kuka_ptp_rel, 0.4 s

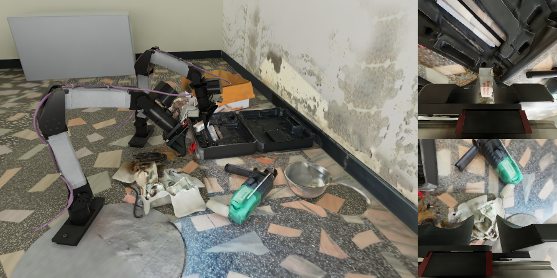R joints 41 85 73 -38 19 10, 316 -104 207, 67 15 -72, 34 -93 13, 56. L joints -6 98 80 -62 -10 -64, 335 269 127, 19 16 -97, 84 -54 8, 28. Camera 523 -958 729, -12 87 -48, 99 13 0

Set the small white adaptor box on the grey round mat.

R: PTP_REL {A1 9.91, A2 -0.23, A3 -6.06, A4 8.97, A5 4.94, A6 3.79}
R: GRIP(56.4)
L: PTP_REL {A1 -9.27, A2 2.55, A3 4.49, A4 -3.95, A5 0.63, A6 -0.77}
L: GRIP(0.0)
